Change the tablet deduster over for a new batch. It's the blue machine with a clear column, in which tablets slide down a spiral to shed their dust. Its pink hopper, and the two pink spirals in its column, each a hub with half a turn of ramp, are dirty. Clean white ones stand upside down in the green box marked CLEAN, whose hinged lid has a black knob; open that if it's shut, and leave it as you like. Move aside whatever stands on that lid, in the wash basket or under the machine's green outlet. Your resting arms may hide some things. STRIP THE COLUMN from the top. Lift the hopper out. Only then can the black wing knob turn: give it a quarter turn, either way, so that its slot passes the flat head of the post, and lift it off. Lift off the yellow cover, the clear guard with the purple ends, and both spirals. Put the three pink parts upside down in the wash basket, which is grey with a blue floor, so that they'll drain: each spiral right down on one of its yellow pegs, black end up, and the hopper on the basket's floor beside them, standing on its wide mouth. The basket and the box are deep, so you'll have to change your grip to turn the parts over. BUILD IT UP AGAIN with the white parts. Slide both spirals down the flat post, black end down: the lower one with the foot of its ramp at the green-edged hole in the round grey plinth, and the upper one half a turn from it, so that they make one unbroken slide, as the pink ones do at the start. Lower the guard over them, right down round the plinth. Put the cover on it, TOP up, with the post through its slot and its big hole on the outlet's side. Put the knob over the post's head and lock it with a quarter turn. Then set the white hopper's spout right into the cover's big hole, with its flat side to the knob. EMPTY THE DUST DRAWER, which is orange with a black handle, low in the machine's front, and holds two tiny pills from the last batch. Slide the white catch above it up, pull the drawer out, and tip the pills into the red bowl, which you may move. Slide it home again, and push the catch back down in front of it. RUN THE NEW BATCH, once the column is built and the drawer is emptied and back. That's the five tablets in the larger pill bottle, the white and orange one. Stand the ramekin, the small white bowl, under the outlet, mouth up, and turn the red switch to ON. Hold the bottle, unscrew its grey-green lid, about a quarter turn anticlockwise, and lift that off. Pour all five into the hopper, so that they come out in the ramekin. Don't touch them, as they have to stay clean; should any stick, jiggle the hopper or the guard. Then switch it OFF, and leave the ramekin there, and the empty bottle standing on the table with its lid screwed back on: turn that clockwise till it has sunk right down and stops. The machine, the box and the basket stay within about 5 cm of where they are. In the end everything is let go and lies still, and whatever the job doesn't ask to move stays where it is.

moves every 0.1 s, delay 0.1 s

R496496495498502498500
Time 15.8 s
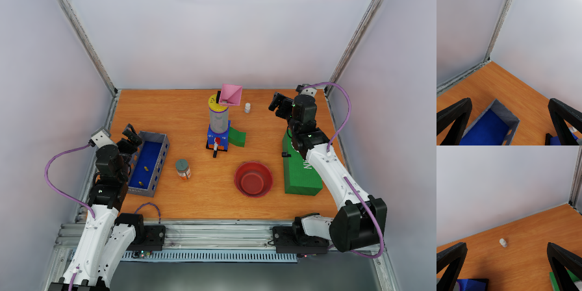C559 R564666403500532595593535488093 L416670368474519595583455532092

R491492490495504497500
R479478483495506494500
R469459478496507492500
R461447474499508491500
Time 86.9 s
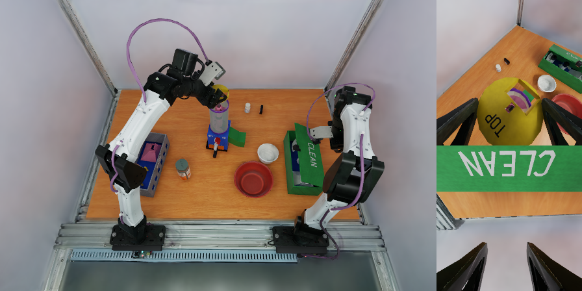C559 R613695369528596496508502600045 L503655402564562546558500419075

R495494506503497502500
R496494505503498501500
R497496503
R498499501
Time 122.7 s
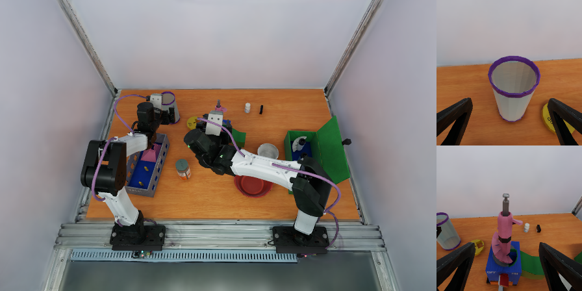C559 R501675385513523596599498487074 L440703426510537592599500489091

R506500498503504501500
R506501498503504500500
R506502498502503500500
R504501498
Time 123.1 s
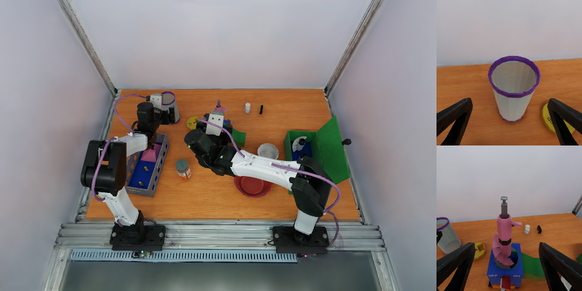C559 R501675385515521597599501485074 L440703426510537592599500489091

R502500498
R500497499
R499498499
hold
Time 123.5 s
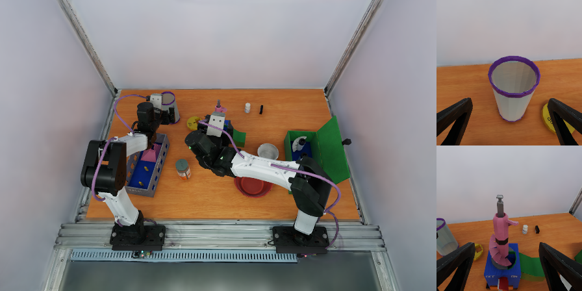C559 R502675385516520597599500483074 L440703426510537592599500489091

R499498499
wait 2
R500500509
R500501517500499501500
R499504525
R499508533500497500500
R497512536499496499500
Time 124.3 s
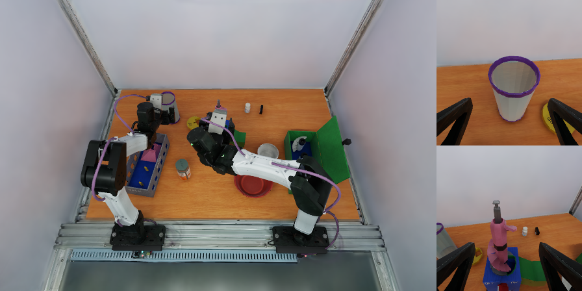C559 R504675389518519597598503481074 L440703426510537592599500489091

R495513536498495498500
R495513533498495499500
R495510532499496499500
R492504523500496500500
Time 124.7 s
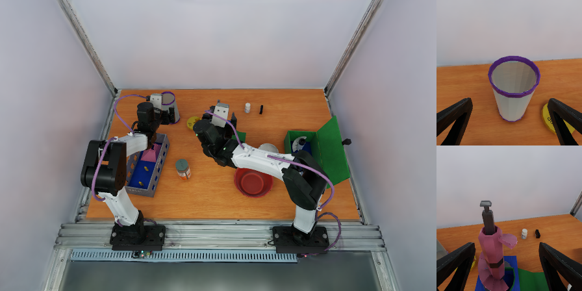C559 R506679398519520596598500481074 L440703426510537592599500489091

R490498516500496501500
R489494509501495502500
R489493507501496502500
R490494507501496502500
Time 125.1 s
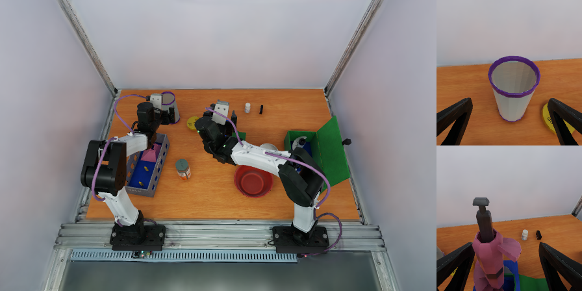C559 R506681401519520596598499481074 L440703426510537592599500489091

R491495507500496502500
R492496506500497501500
R496499504
R499501502
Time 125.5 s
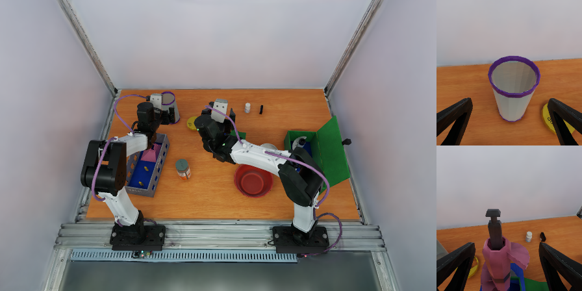C559 R504679402515520597599501484074 L440703426510537592599500489091

R500503501
hold
hold
R501500500500500500494
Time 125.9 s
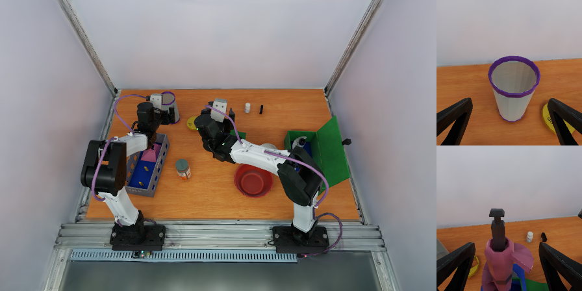C559 R504680403515521597599500485074 L440703426510537592599500489091

R501499500500500501494
R501499500500500501489
R501499499500500501489
R501499499500500500489
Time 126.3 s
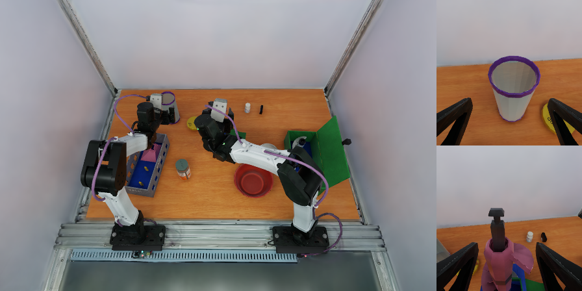C559 R504680403515521597599500485064 L440703426510537592599500489091

R500499499500500500489
R500499499500500500489
R501499499500500500489
R500499499500500500489
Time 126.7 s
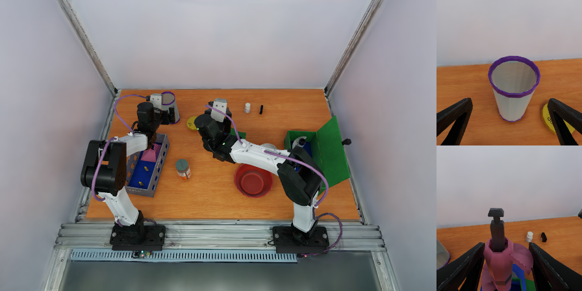C559 R504680403515521597599500484048 L440703426510537592599500489091

R499500498500500501489
R498500498500500501489
R499500498500500500494
R499500499500500500494
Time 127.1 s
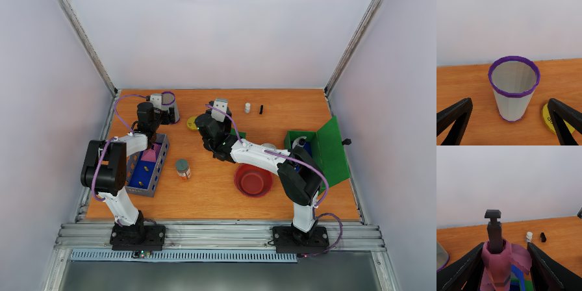C559 R504680403515521597599500484046 L440703426510537592599500489091

R500500499500500500494
R500500500500500500504
R500500500
R500500499
R502494498501500502508
R503488497503500504500
R504478496502500503500
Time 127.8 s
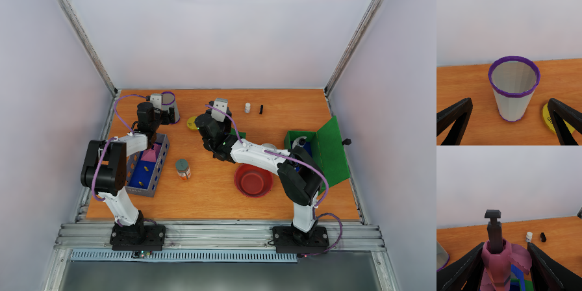C559 R504680403515521597599500484046 L440703426510537592599500489091

R505468495
R505458495
R504448496502500502500
R505443496502500502500
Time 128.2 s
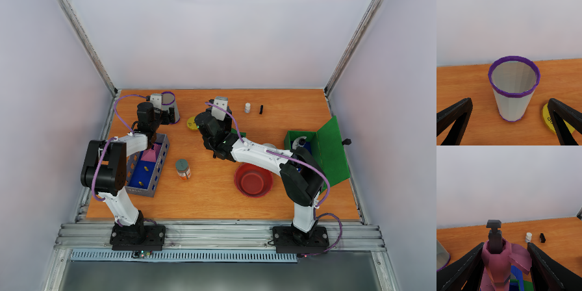C559 R505676403515521597599500485046 L440703426510537592599500489091

R505446496
R504452495
R504454495
R504454496502500502500
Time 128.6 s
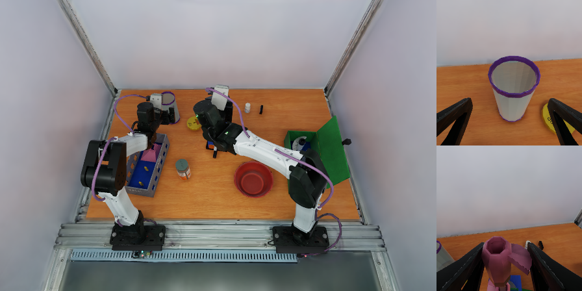C559 R505662403515520597599502485046 L440703426510537592599500489091

R504453496502500503500
R503466496
R503477496
R502491496
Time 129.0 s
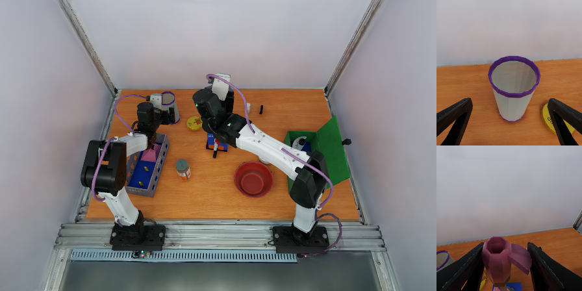C559 R505650403514519597599505484046 L440703426510537592599500489091

R502497497
R502495497
R501494497
R501493498
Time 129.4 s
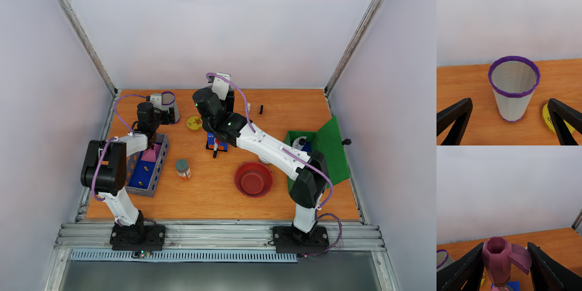C559 R505651403515520597599503484046 L440703426510537592599500489091

R501493498
R500493498
R500494498
R500495499
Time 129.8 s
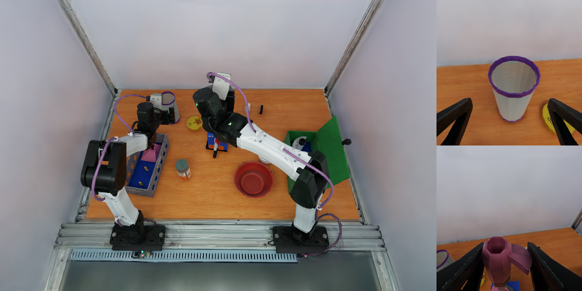C559 R505650403515519597599504484046 L440703426510537592599500489091

hold
hold
hold
hold
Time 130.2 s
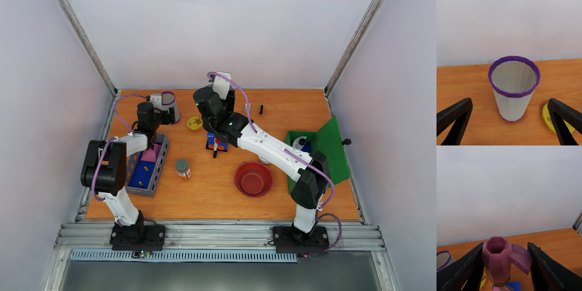C559 R505649402514519597599505485046 L440703426510537592599500489091

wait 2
R498500489500501500504 L508495490502506507494
R497498477500501501500 L517489481504512514494
R496496464499497512500 L532479463508521524489
R499494455498493523500 L543465450512528530490
R507499460497490534500 L550454442517532534492
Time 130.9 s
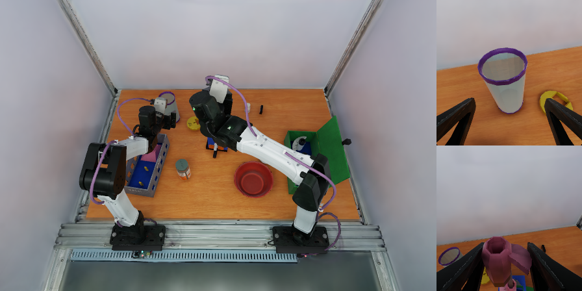C559 R502646396510519598599511488046 L445703419515538591597512479081

R510506470495487541500 L552454439518533535500
R507516478493484544500 L551464438518532536500
R501521483492482546500 L550473437517531537500
R499525484491480547500 L548478437518529537500
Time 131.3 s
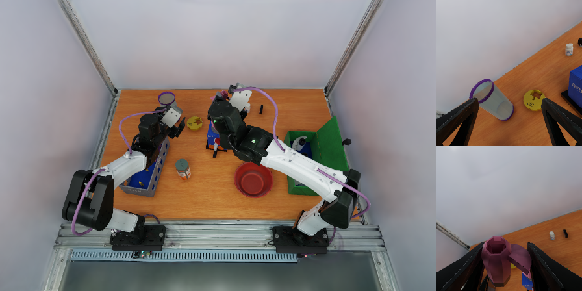C559 R507643384490521597588548499046 L461686402534526590578546458076

R500523485490479548500 L547479437519528537500
R499521483490477549500 L546479438521527536500
R498518481490475549500 L544480439523526535500
R497520478489473548500 L542481440525524534500
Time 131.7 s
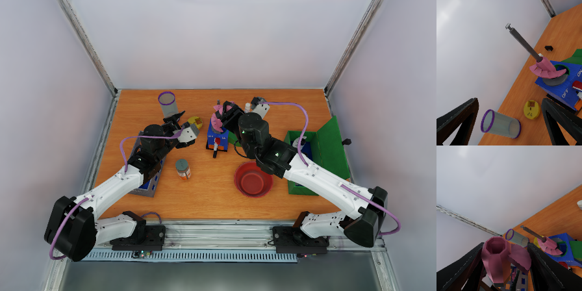C559 R512649378465519592558581505046 L478674383554518582545576453076

R497521476488471547500 L542481442526522533500
R498525475487469544500 L541479443528520530500
R500527473486467541500 L541474445529519527500
R501529478488472533500 L533471456527516520500
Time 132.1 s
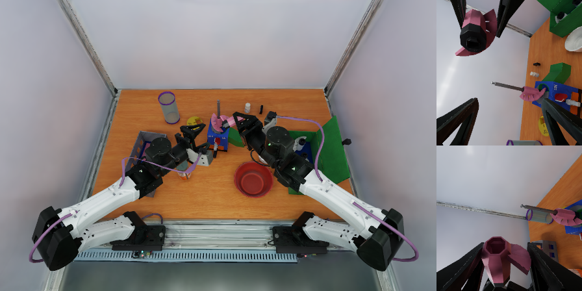C559 R517656371441510580518598501046 L495668362571515569511594468076

R501528482489477525500 L526469465523512514500
R496517487494483516500 L512479482515506509500
R494508491498488510500 L503487494509501506500
R494502494500492506500 L498492500505499504500
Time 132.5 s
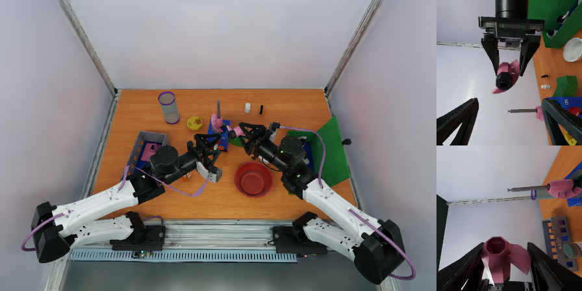C559 R519664367427503569495599491046 L504661351579512560495599488076

R496504497501495503500 L497494501503498502500
R498508499500497501500 L498493501
R499510501 L498493500
R500510501 L498493500
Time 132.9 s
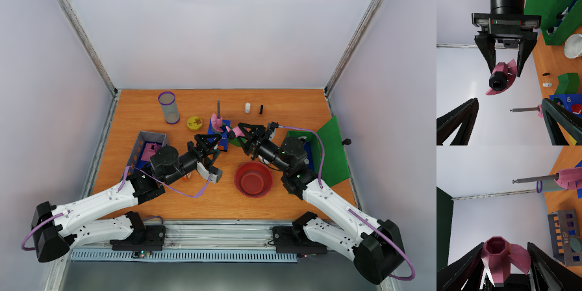C559 R518662366424499565491599491046 L504661351578512561492599490076

R500508502 L498494500
R500506502 L499497500
R500503502
R500502501
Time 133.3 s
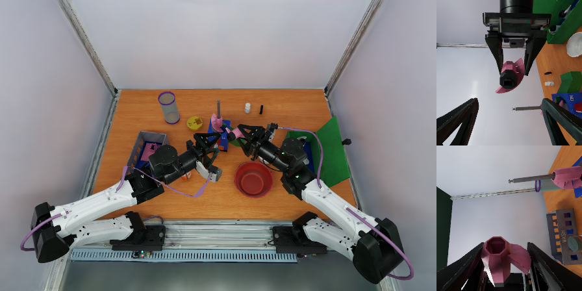C559 R518664366423499564491599491046 L503659351578512562492599491076

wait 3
R494501500499501498500
R488502499498501497500
R480500495497501497500
R476496492498501497500
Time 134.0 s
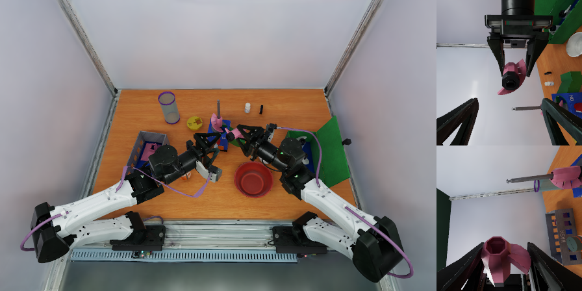C559 R516666366423501564492599489046 L503659351578512562492599491076

R476490489
R478484488501501499500
R487484493
R494487499501503500500
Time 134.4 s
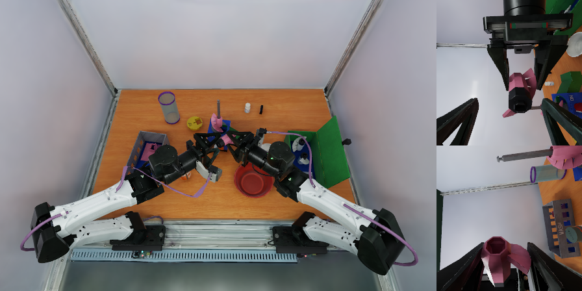C559 R509667361421504561495599487046 L503659351578512562492599491076

R500489504501504500500
R500490503501503500500
R499489502
R498489501
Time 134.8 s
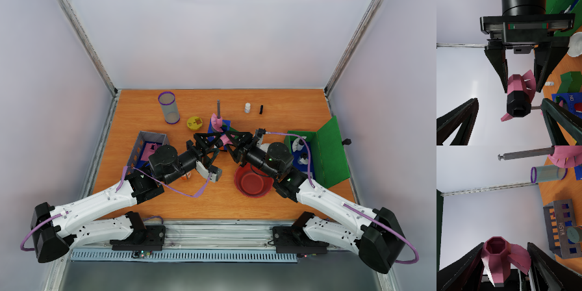C559 R508666361422504563495599487046 L503659351578512562492599491076

R498490501
R499493500
hold
hold
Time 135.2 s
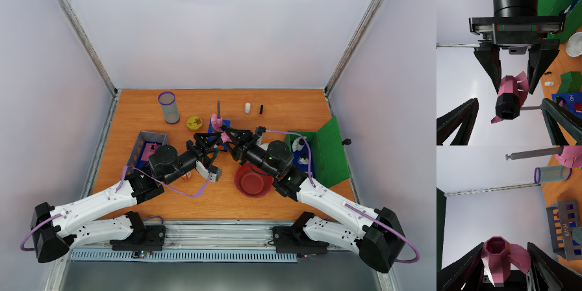C559 R507663361423503563494599488046 L503659351578512562492599491076

hold
hold
hold
hold
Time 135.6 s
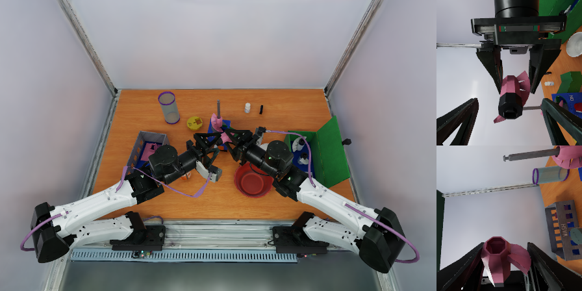C559 R507664361423504564494599487046 L503659351578512562492599491076

L500500500500500500494
L500500500500500500494
L500500500500500500489
L500500500500500500489
L500500500500500500489
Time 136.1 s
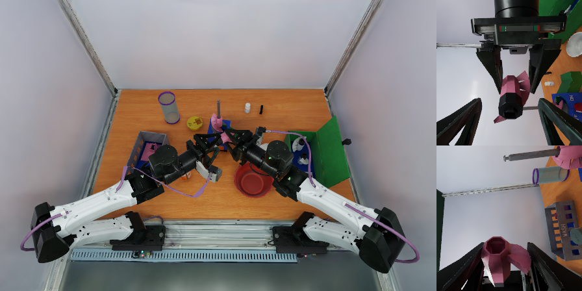C559 R507664361423504564495599488046 L503659351578512562492599491065

L500500500500500500489
L500500500500500500489
L500500500500500500489
L500500500500500500489
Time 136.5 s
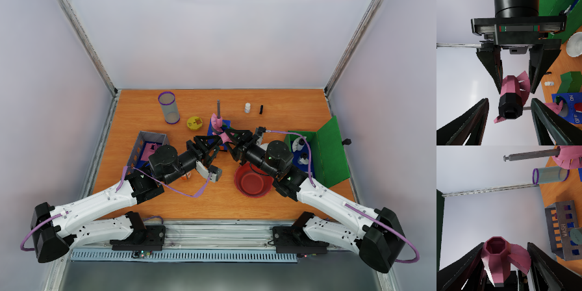C559 R507664361423504564495599488046 L503659351578512562492599491049

L500500500500500500489
L500500500500500500489
L500500500500500500489
L500500500500500500489
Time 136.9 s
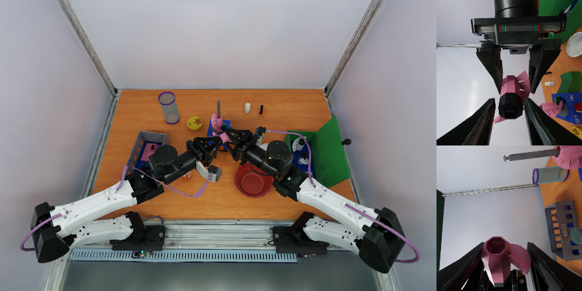C559 R507664361423504564495599488046 L503659351578512562492599491034

L500500500500500500489
L500500500500500500489
L500500500500500500489
L500500500500500500494
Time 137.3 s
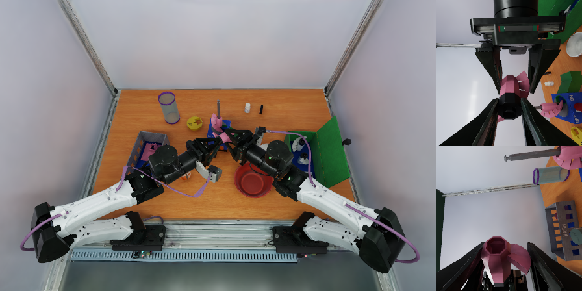C559 R507664361423504564495599488046 L503659351578512562492599491027

L500500500500500500494
L500500500500500500494
L500500500500500500504
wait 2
R500500500500500500540
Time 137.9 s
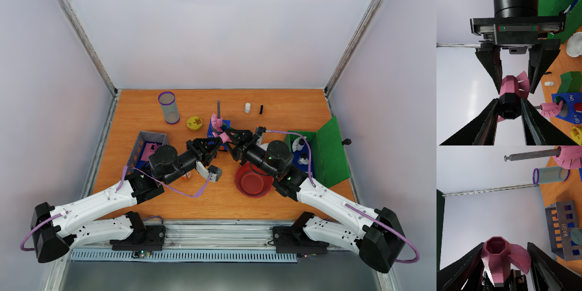C559 R507664361423504564495599488046 L503659351578512562492599491027

R500500500500500500540
R500500500500500500536
R499501500500500500509
R499501500500500500505
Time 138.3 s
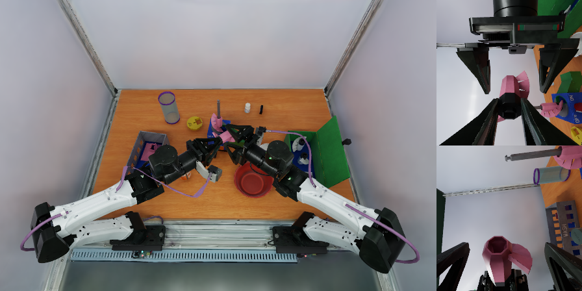C559 R507663361423503564494599488089 L503659351578512562492599491027

hold
R500502501
R500503501
R500503501 L501500499499501500500
R500503501 L501501498
R500504501 L490507506496500501500
R500506501499500498500 L479512513492499502500
R512509494499502495500 L460522516479490503500
